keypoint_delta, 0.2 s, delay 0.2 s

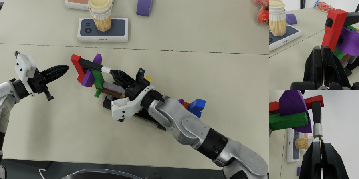R -51 505 273, -76 9 64, 5 -98 20, 0. L -190 535 308, 80 14 58, 60 -13 -79, 0. Camera 683, 0 91 41, 100 0 0

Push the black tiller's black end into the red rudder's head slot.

R500500500500500500500500500 L503496510503496497504498497
